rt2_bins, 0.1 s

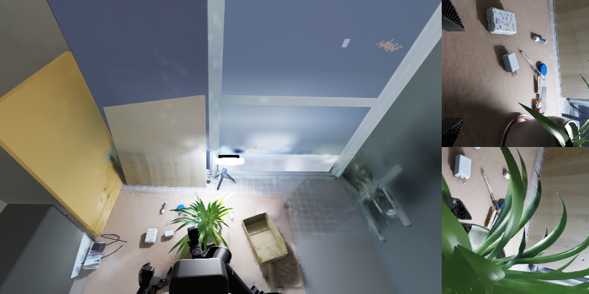R 422 78 156, 78 26 -57, 32 -95 0, 9. L 266 231 94, 81 -10 -57, -14 -99 -3, 108. Camera -44 -51 1292, 70 0 -72, 2 -100 3

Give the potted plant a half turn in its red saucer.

0 130 129 128 129 128 120 255 128 128 128 128 128 128 0
